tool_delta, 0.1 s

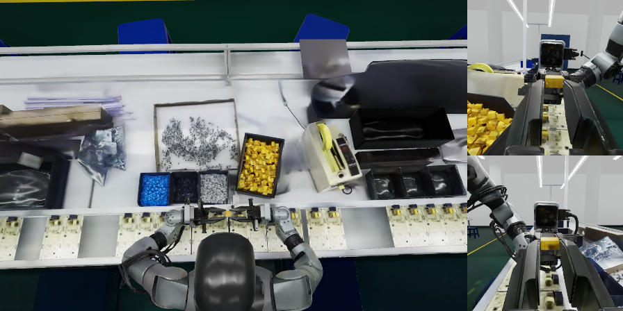R 7 871 123, -94 -35 -3, -3 1 100, 16. L -23 873 121, 94 -35 3, 3 -1 -100, 16. Camera 1079, 1 94 34, 100 -1 0

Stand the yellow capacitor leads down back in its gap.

R500500500500500500484 L500500500500500500484
